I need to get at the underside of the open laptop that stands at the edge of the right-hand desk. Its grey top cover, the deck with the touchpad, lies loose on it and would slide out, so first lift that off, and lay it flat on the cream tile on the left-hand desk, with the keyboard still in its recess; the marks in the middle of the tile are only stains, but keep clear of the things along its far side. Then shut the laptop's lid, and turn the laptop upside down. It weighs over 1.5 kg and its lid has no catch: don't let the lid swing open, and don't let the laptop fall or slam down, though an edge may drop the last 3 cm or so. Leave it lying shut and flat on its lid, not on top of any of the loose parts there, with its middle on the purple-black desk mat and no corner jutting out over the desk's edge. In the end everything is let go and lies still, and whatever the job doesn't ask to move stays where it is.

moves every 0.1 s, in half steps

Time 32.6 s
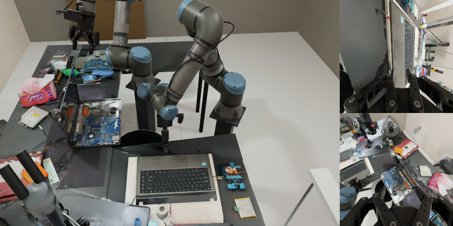C544 R402664513479589460411499546087 L495757448504558418502418442038

L500480513
L499472511
L499468506
L499468502
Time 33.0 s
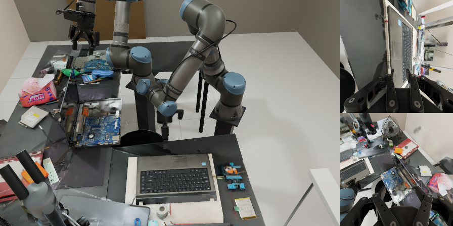C544 R402664513479589460411499546087 L495752450504558418502418442038

L500480500
L500492500
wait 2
L503498495
L515492479500494500500
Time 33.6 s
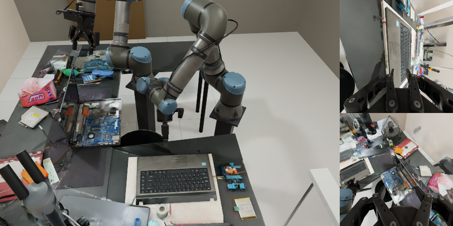C544 R402664513479589460411499546087 L496750449504558418503418443038

L535484453500486500500
L558474429500476500500
L581464411500468500500
L603456397500462500500
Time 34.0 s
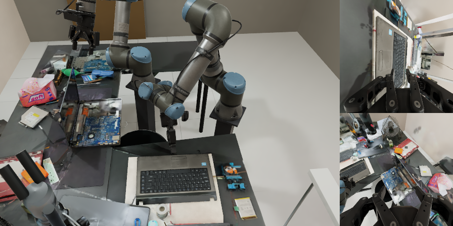C544 R402664513479589460411499546087 L507745436517558420511418443038

L629450390500458500500
L653442387500454500500
L677436392500450500500
L697432402500446500500
